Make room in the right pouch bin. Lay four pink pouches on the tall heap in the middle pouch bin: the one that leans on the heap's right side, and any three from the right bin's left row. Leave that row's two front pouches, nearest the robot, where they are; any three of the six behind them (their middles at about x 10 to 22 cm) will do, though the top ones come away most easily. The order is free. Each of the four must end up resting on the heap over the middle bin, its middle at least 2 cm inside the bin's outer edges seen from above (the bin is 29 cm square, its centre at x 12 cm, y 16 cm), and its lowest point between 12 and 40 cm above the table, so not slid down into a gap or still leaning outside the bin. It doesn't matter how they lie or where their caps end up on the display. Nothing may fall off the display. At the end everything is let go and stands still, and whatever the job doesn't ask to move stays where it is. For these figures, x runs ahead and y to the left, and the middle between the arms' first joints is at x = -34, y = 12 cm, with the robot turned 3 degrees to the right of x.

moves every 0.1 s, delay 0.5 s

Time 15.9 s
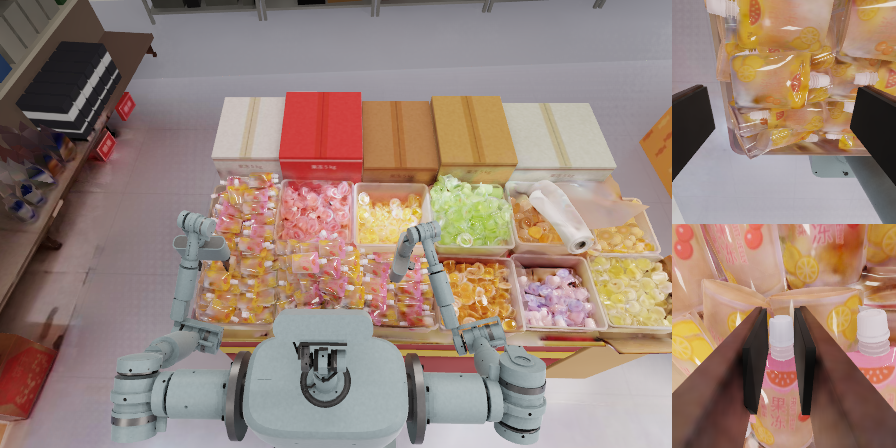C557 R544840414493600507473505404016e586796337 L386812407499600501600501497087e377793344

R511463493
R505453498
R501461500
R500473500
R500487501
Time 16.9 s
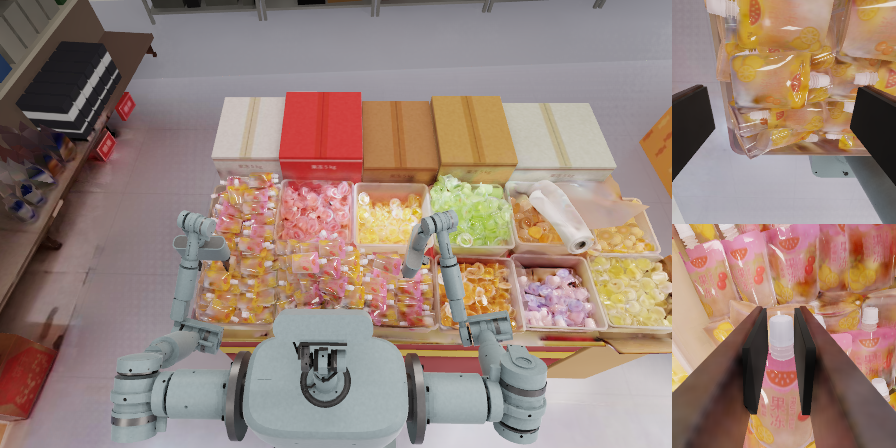C557 R552818408494600505473503404016e590792342 L386812407499600501600501497087e377793344

R495492501500498501500
R490484503499496501500
R479471507500492501500
R469460510500489502500
R456462513500489503500
R446465514500490503500
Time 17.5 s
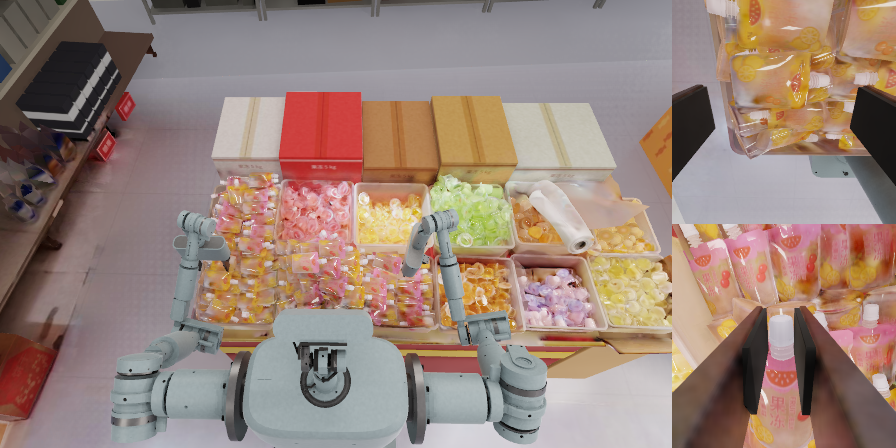C557 R551817408493600505473503404016e587790345 L386812407499600501600501497087e377793344

R439475512500492502500e450474517
R436485512500494501500e448477509
R434491510500495501500
R434493509500495501500
R435496509500494501500
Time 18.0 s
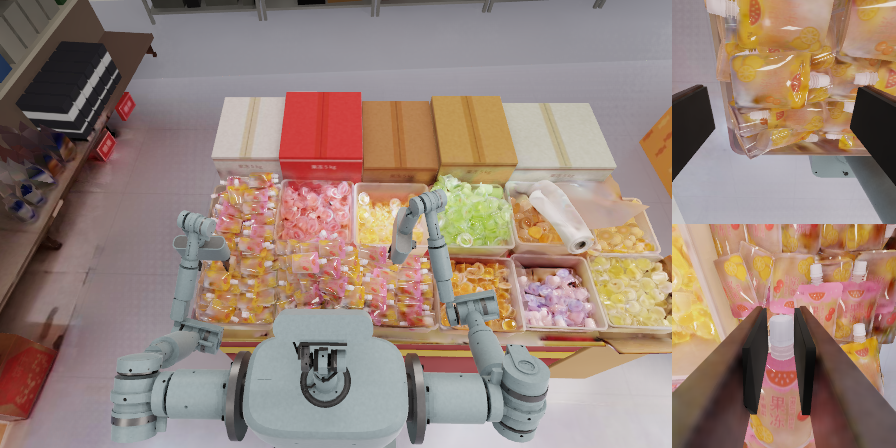C557 R533799414488599503490502400016e575780356 L386812407499600501600501497087e377793344

R436497509500494501500
R456508505500497497500
R473518502500499493500
R486517501500500494500
R495512499500500496500
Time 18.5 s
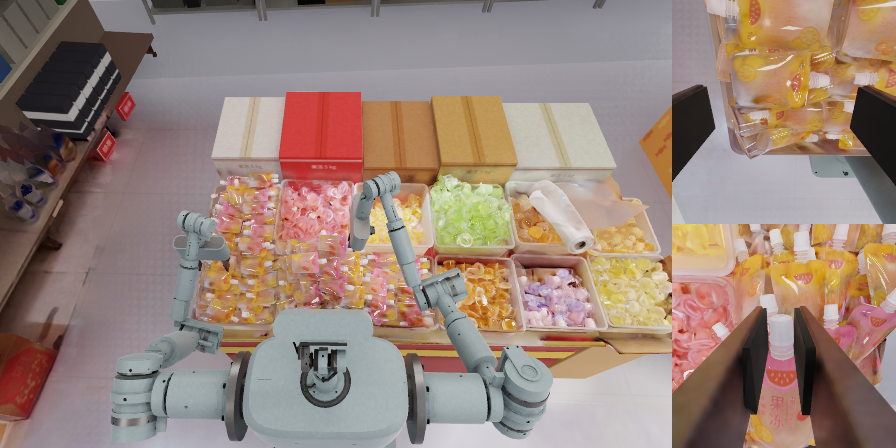C557 R501794420486599502500502400016e554768361 L386812407499600501600501497087e377793344

R499506499500500498514
R500502500500499499512
hold
hold
hold
